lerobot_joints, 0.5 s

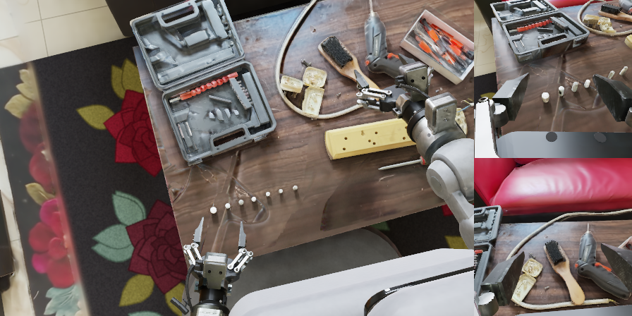R joints -90 69 25 115 19 -27 8, 419 -216 194, 80 11 -59, 14 -99 0, 88. L joints 85 -41 35 -98 -15 -28 -45, 193 136 99, 84 -28 -46, -32 -95 -1, 75. Camera 150 118 1274, 14 -3 -99, -22 -98 0
{"right_j1.pos": -90.3, "right_j2.pos": 69.4, "right_j3.pos": 25.1, "right_j4.pos": 114.6, "right_j5.pos": 19.5, "right_j6.pos": -27.0, "right_j7.pos": 7.6, "right_grip.pos": 100, "left_j1.pos": 84.8, "left_j2.pos": -41.4, "left_j3.pos": 35.5, "left_j4.pos": -97.6, "left_j5.pos": -15.3, "left_j6.pos": -27.7, "left_j7.pos": -45.3, "left_grip.pos": 85}

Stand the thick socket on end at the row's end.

{"right_j1.pos": -90.3, "right_j2.pos": 69.4, "right_j3.pos": 25.1, "right_j4.pos": 114.6, "right_j5.pos": 19.5, "right_j6.pos": -27.0, "right_j7.pos": 7.6, "right_grip.pos": 100, "left_j1.pos": 84.8, "left_j2.pos": -38.2, "left_j3.pos": 36.0, "left_j4.pos": -100.0, "left_j5.pos": -17.6, "left_j6.pos": -25.4, "left_j7.pos": -42.5, "left_grip.pos": 85}
